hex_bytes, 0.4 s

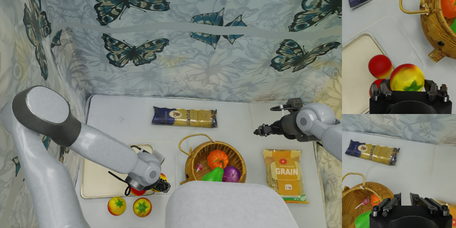R 338 1069 450, -28 93 26, 95 21 24, 22. L -32 1167 285, 12 98 14, 85 -3 -53, 70. Camera 1287, 1 90 44, 100 -2 0

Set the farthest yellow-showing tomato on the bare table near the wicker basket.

800800800800800800C195FFAE5A23803801800AA7
